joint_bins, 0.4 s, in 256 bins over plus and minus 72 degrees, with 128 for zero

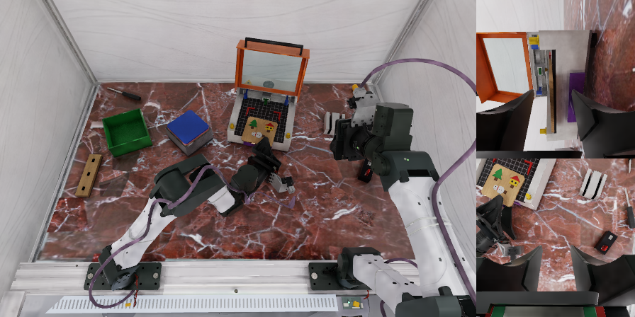R joints 1 58 57 -38 -8 -6, 297 -279 230, 77 15 -62, 18 -98 -1, 43. L joints -55 140 63 74 -19 89, 394 -100 65, 81 -58 -5, -4 3 -100, 54. Camera -120 2 857, 51 -1 -86, 0 -100 1

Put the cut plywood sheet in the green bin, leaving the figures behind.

128 128 128 128 128 128 125 128 128 128 128 128 128 0
